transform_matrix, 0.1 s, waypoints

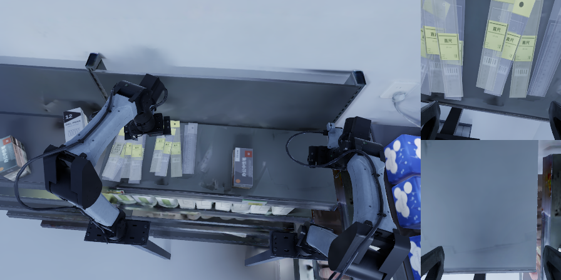R 258 -360 143, 33 -1 -94, -1 -100 1, 91. L 292 221 162, 7 1 -100, 21 -98 1, 97. Camera -114 1 930, 47 2 -88, 7 -100 1
right matrix: 0.944 -0.008 0.329 0.258 -0.005 -1.000 -0.011 -0.360 0.329 0.009 -0.944 0.143; gripper: 0.091
left matrix: 0.975 0.209 0.072 0.292 0.209 -0.978 0.009 0.221 0.072 0.007 -0.997 0.162; gripper: 0.097

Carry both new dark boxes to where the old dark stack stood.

right matrix: 0.947 0.001 0.322 0.258 0.002 -1.000 -0.003 -0.359 0.322 0.004 -0.947 0.137; gripper: 0.092
left matrix: 0.963 0.264 0.055 0.283 0.264 -0.964 0.021 0.156 0.058 -0.006 -0.998 0.143; gripper: 0.098
